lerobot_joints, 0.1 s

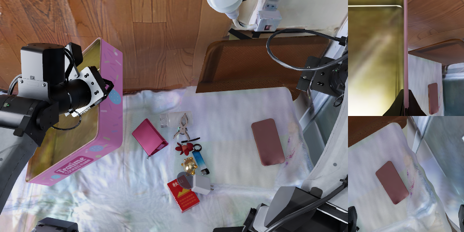R joints -32 78 98 -84 -2 -3, 241 -370 319, 40 -21 -89, -47 -88 -1, 97. L joints -14 62 65 -41 17 -41, 302 104 290, 65 -46 -60, 6 -76 65, 2. Camera -116 -23 823, 53 -3 -85, -5 -100 0
{"right_j1.pos": -31.5, "right_j2.pos": 77.6, "right_j3.pos": 98.5, "right_j4.pos": -84.1, "right_j5.pos": -1.8, "right_j6.pos": -3.1, "right_grip.pos": 99, "left_j1.pos": -13.8, "left_j2.pos": 62.3, "left_j3.pos": 64.6, "left_j4.pos": -41.0, "left_j5.pos": 17.4, "left_j6.pos": -41.0, "left_grip.pos": 2}

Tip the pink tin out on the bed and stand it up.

{"right_j1.pos": -31.5, "right_j2.pos": 77.6, "right_j3.pos": 98.5, "right_j4.pos": -84.1, "right_j5.pos": -1.8, "right_j6.pos": -3.1, "right_grip.pos": 100, "left_j1.pos": -14.0, "left_j2.pos": 62.6, "left_j3.pos": 64.6, "left_j4.pos": -41.3, "left_j5.pos": 16.9, "left_j6.pos": -39.8, "left_grip.pos": 0}
